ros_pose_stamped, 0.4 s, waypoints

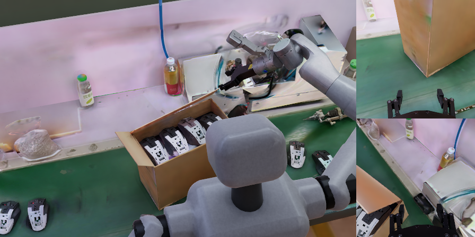R 561 -144 312, 42 59 -69, 81 -59 -1, 65. L 228 205 43, 89 -24 -38, -26 -97 0, 70. Camera -497 292 1440, 63 -16 -76, -24 -97 0
right_pose: {position: {x: 0.5613, y: -0.1438, z: 0.3123}, orientation: {x: -0.820, y: -0.413, z: -0.351, w: 0.184}}
right_gripper: {position: 0.0651}
left_pose: {position: {x: 0.2282, y: 0.2045, z: 0.0430}, orientation: {x: 0.822, y: -0.108, z: 0.554, w: 0.075}}
left_gripper: {position: 0.0700}

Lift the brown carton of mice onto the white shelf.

right_pose: {position: {x: 0.5391, y: -0.1508, z: 0.3054}, orientation: {x: -0.833, y: -0.380, z: -0.361, w: 0.179}}
right_gripper: {position: 0.0566}
left_pose: {position: {x: 0.2281, y: 0.2045, z: 0.0429}, orientation: {x: 0.822, y: -0.108, z: 0.554, w: 0.075}}
